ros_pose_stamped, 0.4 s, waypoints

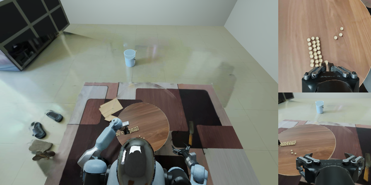R 291 -331 248, 77 22 -60, 26 -97 -3, 104. L 435 114 41, 8 -33 -94, -97 -23 0, 10. Camera -43 -9 1356, 62 3 -78, 6 -100 1
right_pose: {position: {x: 0.2914, y: -0.3306, z: 0.2475}, orientation: {x: -0.887, y: -0.109, z: -0.443, w: 0.072}}
right_gripper: {position: 0.1036}
left_pose: {position: {x: 0.4351, y: 0.1138, z: 0.0412}, orientation: {x: 0.774, y: -0.609, z: 0.135, w: 0.109}}
left_gripper: {position: 0.0095}

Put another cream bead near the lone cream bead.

left_pose: {position: {x: 0.4365, y: 0.0330, z: 0.0421}, orientation: {x: 0.718, y: -0.673, z: 0.127, w: 0.122}}
left_gripper: {position: 0.0000}
